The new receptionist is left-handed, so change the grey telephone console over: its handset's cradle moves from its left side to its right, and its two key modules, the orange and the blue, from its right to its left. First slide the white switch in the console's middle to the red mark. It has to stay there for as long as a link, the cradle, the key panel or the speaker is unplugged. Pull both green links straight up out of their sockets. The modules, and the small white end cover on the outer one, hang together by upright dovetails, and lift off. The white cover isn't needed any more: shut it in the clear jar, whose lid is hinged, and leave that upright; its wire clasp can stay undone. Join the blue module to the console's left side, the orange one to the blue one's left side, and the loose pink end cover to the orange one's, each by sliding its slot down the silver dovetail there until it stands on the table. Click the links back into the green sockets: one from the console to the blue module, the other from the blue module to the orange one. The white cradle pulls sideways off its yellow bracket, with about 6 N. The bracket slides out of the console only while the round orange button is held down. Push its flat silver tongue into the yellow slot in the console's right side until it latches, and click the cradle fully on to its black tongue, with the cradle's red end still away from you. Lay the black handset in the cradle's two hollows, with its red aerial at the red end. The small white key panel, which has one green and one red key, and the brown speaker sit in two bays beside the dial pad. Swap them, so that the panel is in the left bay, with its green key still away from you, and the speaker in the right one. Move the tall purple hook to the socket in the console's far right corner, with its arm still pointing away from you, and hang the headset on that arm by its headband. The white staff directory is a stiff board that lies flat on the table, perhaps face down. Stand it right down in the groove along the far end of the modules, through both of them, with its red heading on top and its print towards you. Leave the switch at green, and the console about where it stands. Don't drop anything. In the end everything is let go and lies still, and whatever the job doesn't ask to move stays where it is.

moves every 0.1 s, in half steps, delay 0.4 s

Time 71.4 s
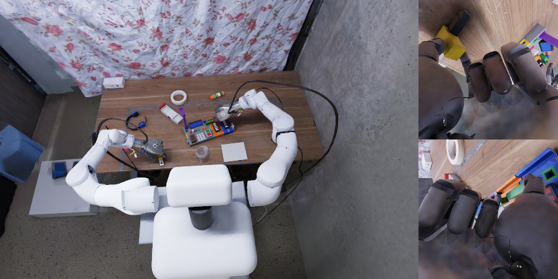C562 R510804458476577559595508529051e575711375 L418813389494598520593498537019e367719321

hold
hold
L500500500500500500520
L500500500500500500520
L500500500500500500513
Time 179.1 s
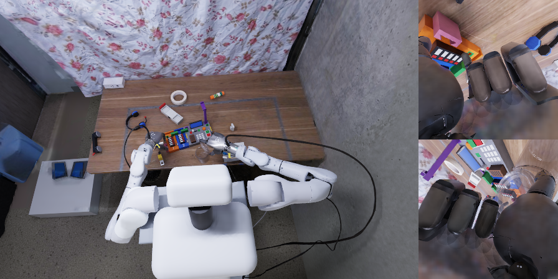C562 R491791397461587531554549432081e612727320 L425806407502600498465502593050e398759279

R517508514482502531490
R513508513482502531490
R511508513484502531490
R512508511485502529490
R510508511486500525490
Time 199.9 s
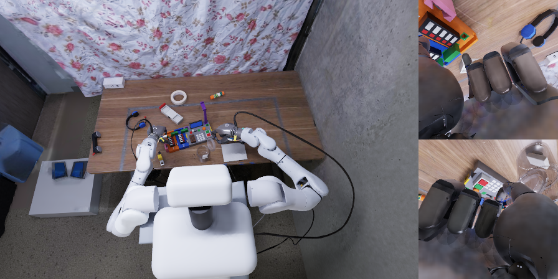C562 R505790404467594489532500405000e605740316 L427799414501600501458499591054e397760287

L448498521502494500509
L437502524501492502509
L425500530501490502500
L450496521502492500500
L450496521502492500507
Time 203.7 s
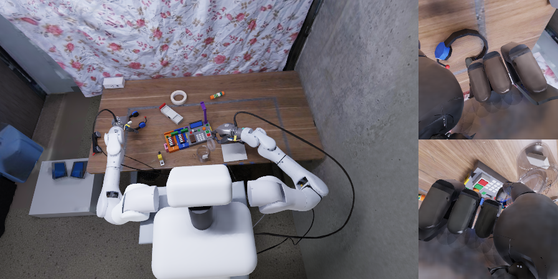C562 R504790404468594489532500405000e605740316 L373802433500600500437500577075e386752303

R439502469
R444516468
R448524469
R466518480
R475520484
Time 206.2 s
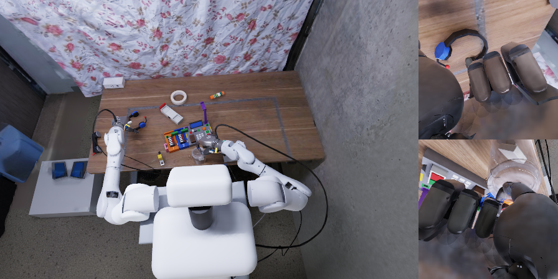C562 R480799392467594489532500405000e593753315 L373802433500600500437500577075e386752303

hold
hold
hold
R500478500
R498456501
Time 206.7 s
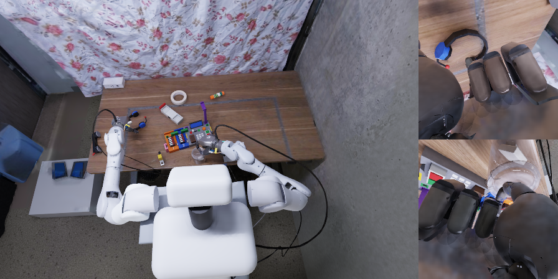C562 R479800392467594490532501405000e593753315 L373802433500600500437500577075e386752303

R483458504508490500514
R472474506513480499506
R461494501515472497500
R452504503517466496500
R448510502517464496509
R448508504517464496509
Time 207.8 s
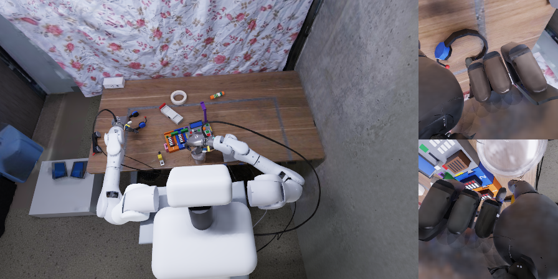C562 R466797391474596495562513423009e587752330 L373802433500600500437500577075e386752303

R446506504518464494506
R446506504519464496507
R446506502517464496505
R448508502516464493507
R446506504518464494506
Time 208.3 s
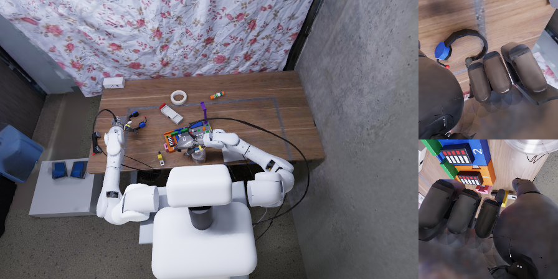C562 R453799391479598503584520449020e577751344 L373802433500600500437500577075e386752303

R446506504518466494507
R447506500517466496505
R447506500517464496505
R451506501516464493500
R469500503509478496500
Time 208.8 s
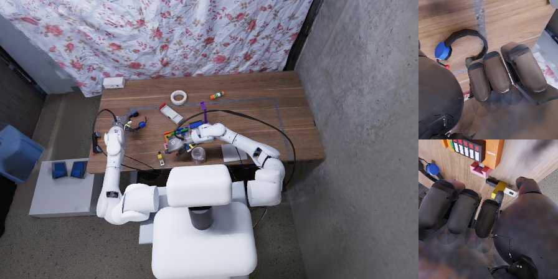C562 R440802391481597512596521481030e562745358 L373802433500600500437500577075e386752303

R473500502509482496500
R473506502511480496500
R468502497509480498500
R480500499507486497500
R485502501507490497500
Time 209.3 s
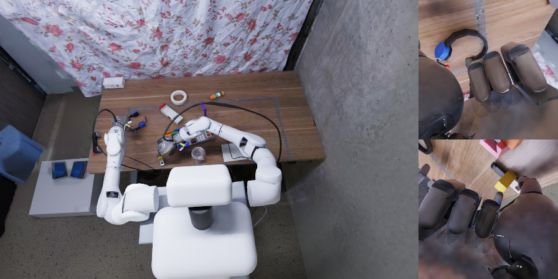C562 R429804391480596520598518510035e546737368 L373802433500600500437500577075e386752303

R485502501505490497500
R484502498505488497500
R484500498505490497500
R486500499504490499500
R488502499504490499500
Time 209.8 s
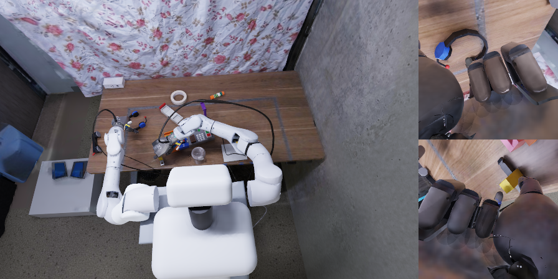C562 R423805391479595524596515524035e537732371 L373802433500600500437500577075e386752303

R496502501
hold
hold
hold
hold
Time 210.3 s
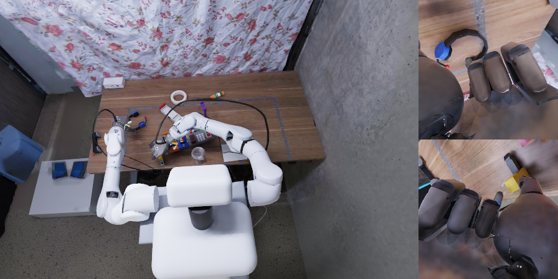C562 R420806390478594526594513532035e531728371 L373802433500600500437500577075e386752303

R497510497
R495520495
R496522493
R496520493
R497516495
R499516498
R499516498
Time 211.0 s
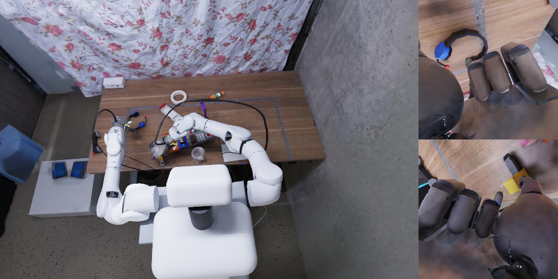C562 R419808390479594526594512533035e529728371 L373802433500600500437500577075e386752303

R499512498
R499510498
R499508498
R499506498
R499502498
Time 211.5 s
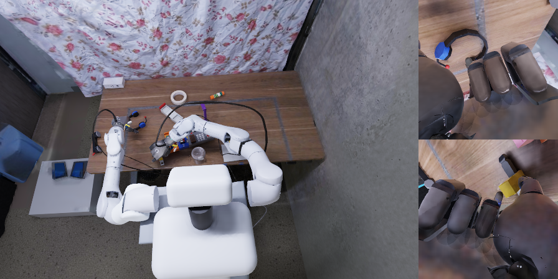C562 R419812390479594526594512533035e528728370 L373802433500600500437500577075e386752303

R499502498500498500463
R499502498500498500463
R500500500500500500484
R500500500500500500484
R500500500500500500484
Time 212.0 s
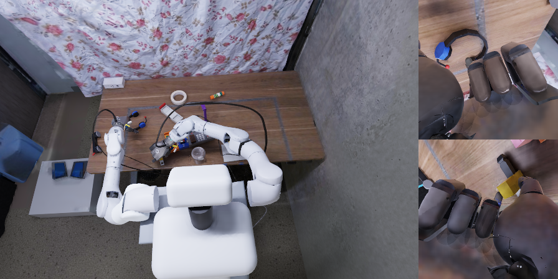C562 R419813390479594526594512533027e528729370 L373802433500600500437500577075e386752303

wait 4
R502478500
R503454503
R513422515500512502490
R524402528501522502490
R541422536501526504490
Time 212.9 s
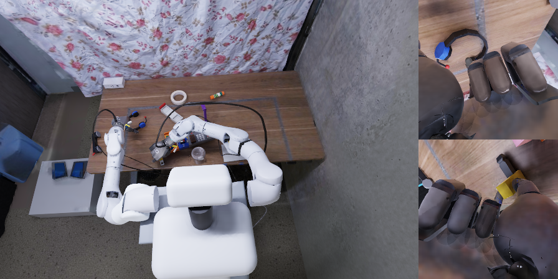C562 R419813389479594525594512533020e529729370 L373802433500600500437500577075e386752303

R549448536501526504490
R545470529501522502490
R547484528500522502490
R554492531500524502490
R561498537500526500490
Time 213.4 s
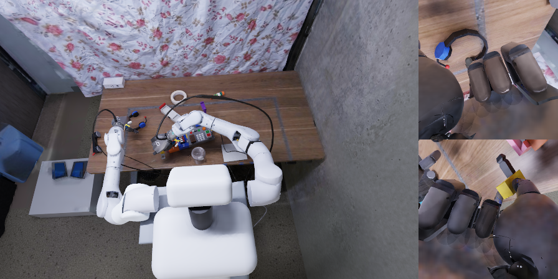C562 R426796394483594528598512519020e540730372 L373802433500600500437500577075e386752303

R562496535500526502490
R562494535500526502490
R562498533500526502490
R560496533501526502490
R562498533500526502490
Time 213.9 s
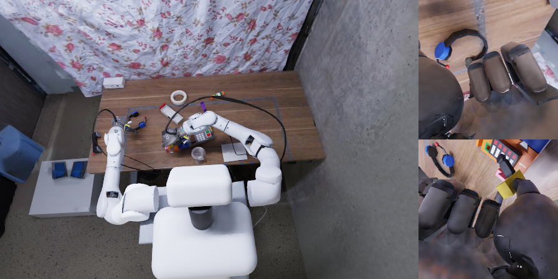C562 R440794403490594532599512497020e556736368 L373802433500600500437500577075e386752303

R562496533500524502490e548502478
R562496535500526500490e546500478
R563498537500526500490
R560498535500524500490
R564498536500526500490
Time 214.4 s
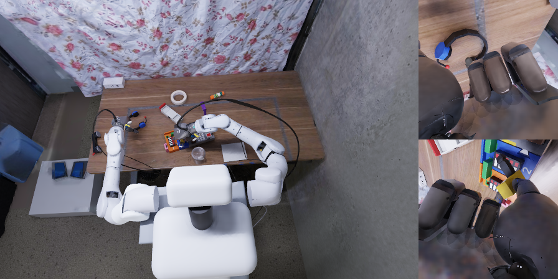C562 R455794412496594533596513475020e569740361 L373802433500600500437500577075e386752303

R564496536500526502490
R562496533500526502490
R562498535500526500490
R562496535500526500490
R562496535500526500490
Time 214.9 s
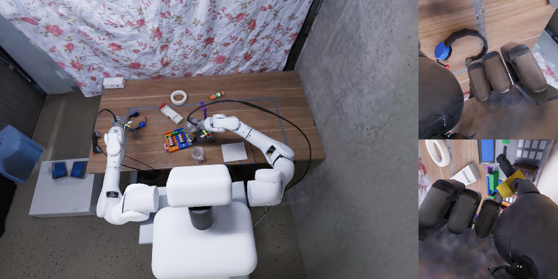C562 R471794421504594533588512454020e579741356 L373802433500600500437500577075e386752303

R562496535502526500490
R562498535500526500490
R562498533500526500490
R562504535500528502490
R561512537500530502490
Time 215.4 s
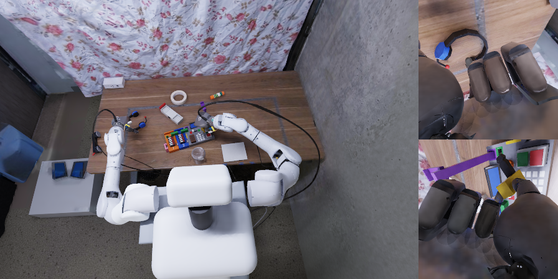C562 R486793430512594531575512435020e585741350 L373802433500600500437500577075e386752303

R550514530500524500490
R540532524500524500490
R530544521500526500490
R522550511498524500490
R510532502498512501490
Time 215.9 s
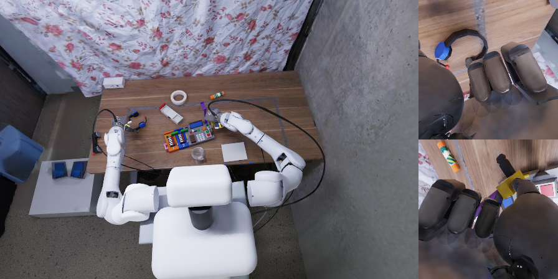C562 R501795439519594527557512419020e588742346 L373802433500600500437500577075e386752303

R504528501498508501490
R504526507500510500490
R503526505500510500490
R500524500500508502490
R502518500500506502490
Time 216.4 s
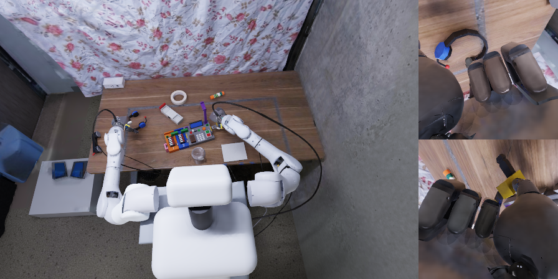C562 R508803444523594524542512410020e586746343 L373802433500600500437500577075e386752303

R502516500500506500490
R501514502
R500516500498504500490
R501514502498506500490
R500508502
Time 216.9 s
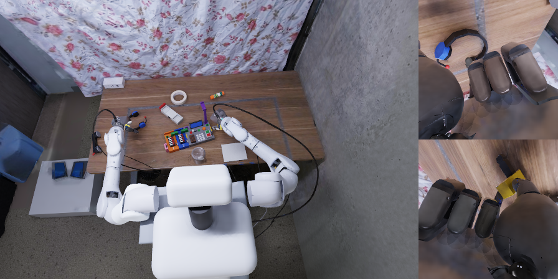C562 R510809445525594523535513407020e583749342 L373802433500600500437500577075e386752303

hold
hold
hold
hold
R494502499
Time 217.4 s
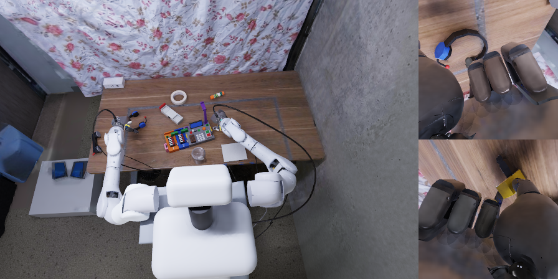C562 R510812445526594521532512406020e581750342 L373802433500600500437500577075e386752303

R488504497498500501490
R485504494496502501490
R486502497
R484498498
R486498497
R490498498
R488498497
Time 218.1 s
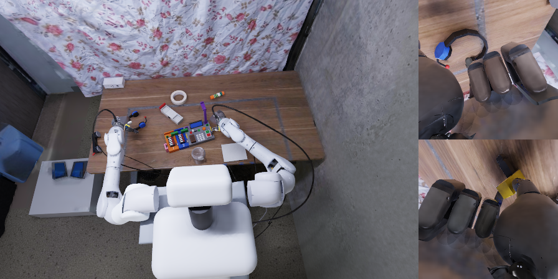C562 R508813445526595519531510405020e580751342 L373802433500600500437500577075e386752303

R484496496
R486496497
R484496498
R482496498
R484496498
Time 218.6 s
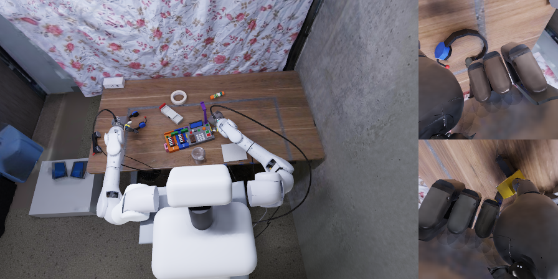C562 R506813444527595519530510405020e578752343 L373802433500600500437500577075e386752303

R486496499
R486496499
R486498499
R490498500
R494498499
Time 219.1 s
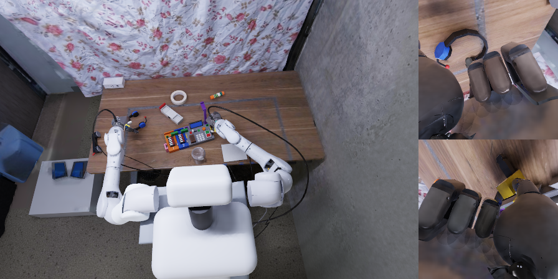C562 R503813443526595519530510405020e576752343 L373802433500600500437500577075e386752303

R494498499
R494498499
R500500500
hold
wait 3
R500500500500500500521
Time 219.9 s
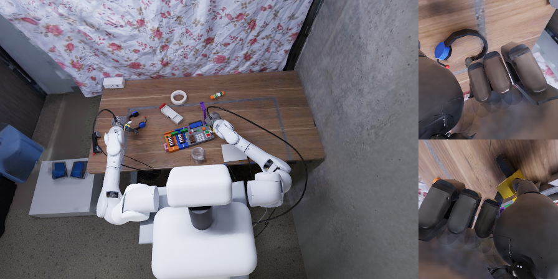C562 R501813443526595519530510405020e575753343 L373802433500600500437500577075e386752303

R500500500500500500521
R500500500500500500514
hold
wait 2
R504482501 L525504516500498500500
R508460502 L550508532500496500500
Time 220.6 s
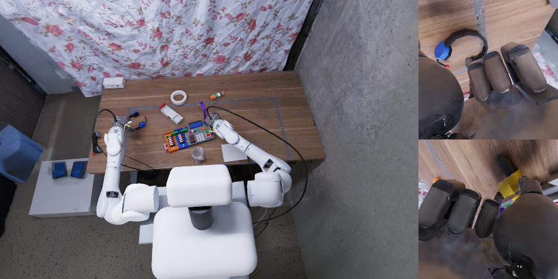C562 R501813443526595519531511405035e576753343 L373802433500600500437500577075e386753303

R509454506 L562506535500498498500
R524466512499500504494 L563506537500498498500
R540482514496500507494 L565506540500496500500
R557486520496502507500 L574508542500496498500
R540490514 L551506528
R550494514499500506492 L548506530500498498500
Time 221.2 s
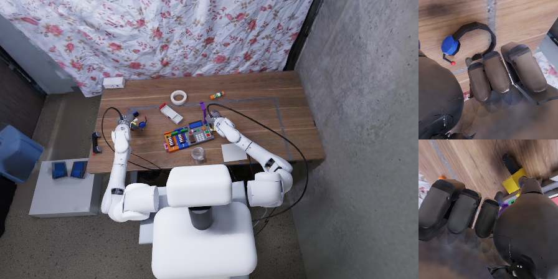C562 R502807442525595518531510405035e578751344 L380803438499600500434500575075e390755308

R560496514493500513492 L553506535500494502500
R589496523493502511500 L574508542500496500500
R563494521497502505500 L553506529
R562496517497502505492 L549506528499498498500
R562496515493500511492 L553506535500494500500
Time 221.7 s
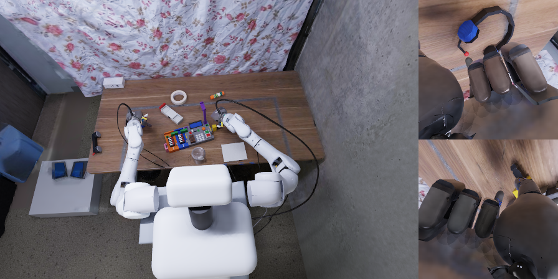C562 R511805444516598514532508405025e585747342 L392805446499600500431499572075e397758316

R587494523493502511500 L572506544500496498500
R563494519497502505500 L551504528
R561492521497502505494 L546502529500498500500
R561492519493500511494 L553506537500494502500
R586492527493502511500 L572508544
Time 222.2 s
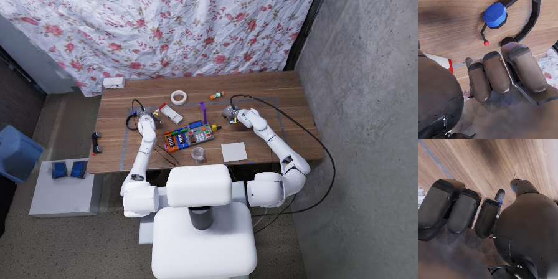C562 R525804447506599508532506405015e593741341 L405807455499600500428499569075e407759326

R561492521497502505500 L551504528500498500500e527488535
R561492519497502505495 L541502526
R560492516493500511494 L543504529500496500500
R575494522494502509500 L550502530
R557494520496502507500 L540502524
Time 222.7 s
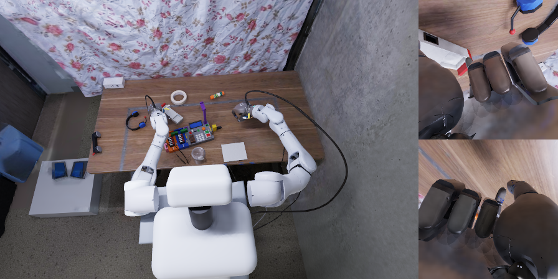C562 R540803451498600503532503405006e597735342 L418809463499600499426500567075e417757336

R544496514496502507500 L520500513
R535498510497502505500 L505498505
R531498509497502505500
R523496507
R519496508497500503500
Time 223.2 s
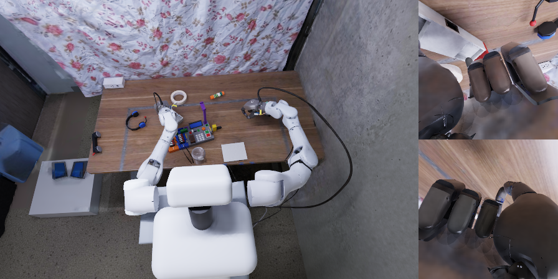C562 R553801454490599498532502405000e597731347 L427810468499600499424500565075e423755342

R517498506
R517498508
R517498506498500501500
R515498506
R511498505
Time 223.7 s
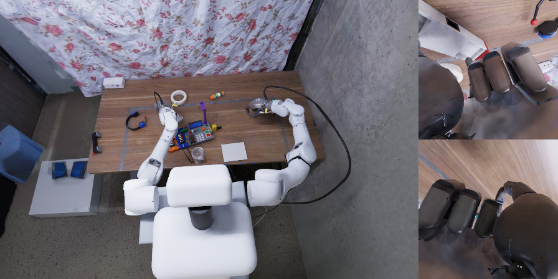C562 R559801455485599496532501405000e595728351 L427810469499600499424500565075e424754343

R505498503
hold
hold
hold
hold
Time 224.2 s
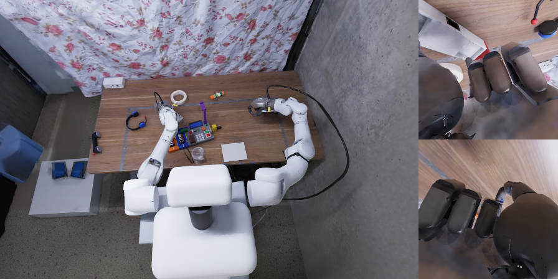C562 R562801456484599495532500405000e594726355 L427809469499600499424500565075e424754343

L502512500500498500500
L502522500500496502500
L502526499
L502518500
L500516500
L500514500
L500516500
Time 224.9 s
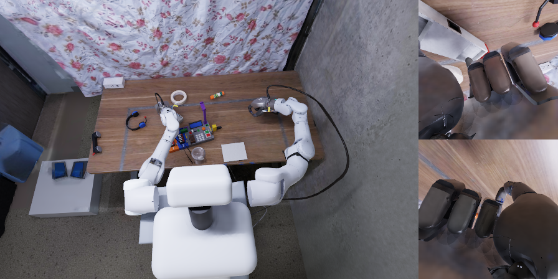C562 R563801456485599495532500405000e593726355 L428812469498600499423499564075e426754344

L500512500
L500510500
L498506500
L498504500
L499504498
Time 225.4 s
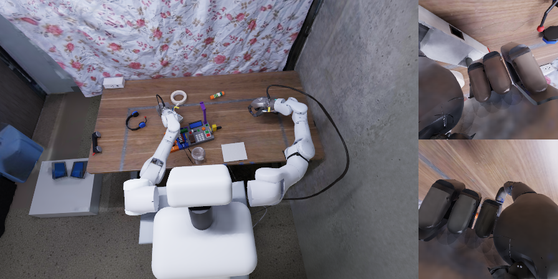C562 R563801456485599495532500405000e593726355 L428816469498600499423499564075e427754344

L499504498499498498460
L499504498499498498460
L497506497500498500460
L499506498500500500460
L499506498498500500460
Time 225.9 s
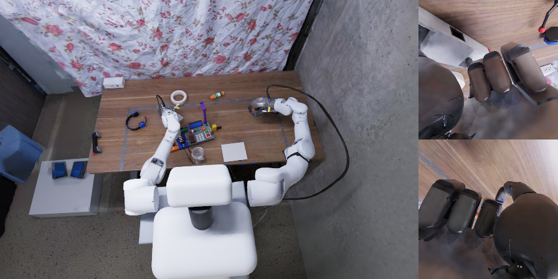C562 R563801456485599495532500405000e593726355 L428816469498600499423499564070e427754344

L499504498
L499504496
L499504496
L499504496
L499504496
L500504498
L500504498
L500504498
L501482496
L502460492
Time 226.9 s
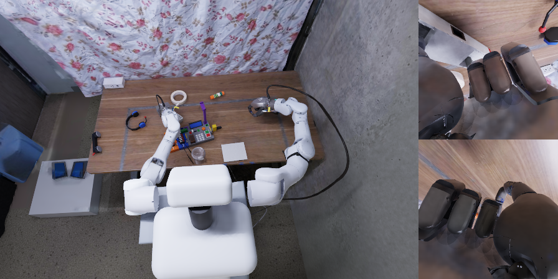C562 R563801456485599495532500405000e593726355 L428816469498600499423499564065e427754344

L511432478502504500490
L519408470506508501490
L535404455508510500490
L544408445506510499490
L554432447506512499490
L554454455506512499490
L554468453504510501490
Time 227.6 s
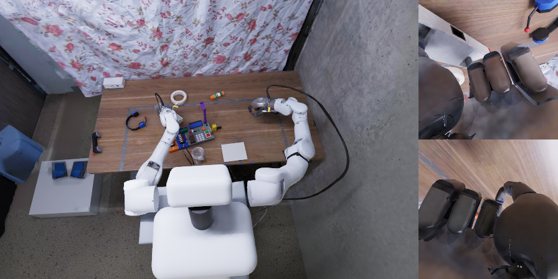C562 R563801456485599495532500405000e593726355 L429805461498600496424501565065e422756339

L535474473504506501490
L539478474504508499490
L543476465504508499490
L554476455504510499490
L537480474504508499490
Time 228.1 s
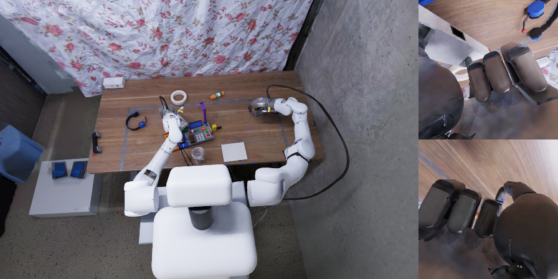C562 R563801456485599495532500405000e593726355 L441795447498600497429501571065e417760331

L537480472504508501490
L544478463504508501490
L560478455504510499490
L539482472504506499490
L545482476504508499490
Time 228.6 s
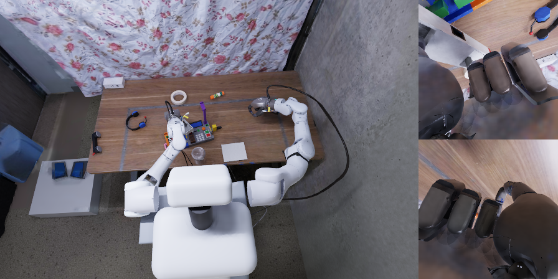C562 R563801456485599495532500405000e593726355 L450793438498600497434501575065e417763326

L552478471504508499490
L566478462505510497490e541518466
L544482478504508499490e541516466
L547488482502508499490
L556484489504508499490
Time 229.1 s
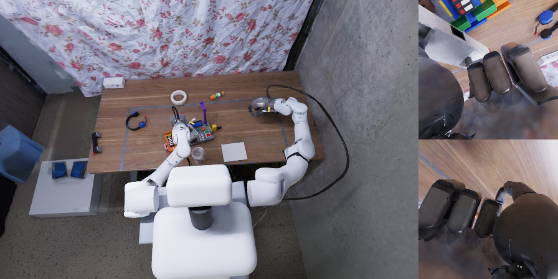C562 R563801456485599495532500405000e593726355 L460791428497600498438500579065e419765321

L575484485502512499490
L551486492502508499490e548508480
L551486504504508499490e556506480
L560492506503508497490
L574494507502510499490
